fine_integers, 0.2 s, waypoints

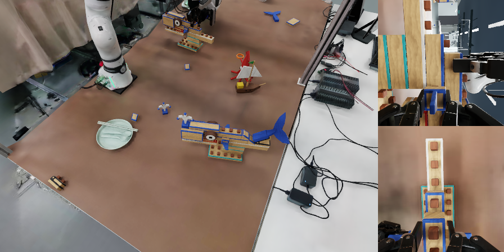R 223 12 171, 1 0 -100, -5 -100 0, 42. L 182 67 131, -6 -100 0, -1 0 100, 31. Camera 838 -1160 901, -28 50 -82, 88 48 -1
22296,1169,17105,31382,-808,102,4187,18176,6694,13061,15747,-539,-425,3126

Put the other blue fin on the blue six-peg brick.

22305,1196,17084,31387,-810,93,4194,18185,5862,12854,15744,-482,-487,50
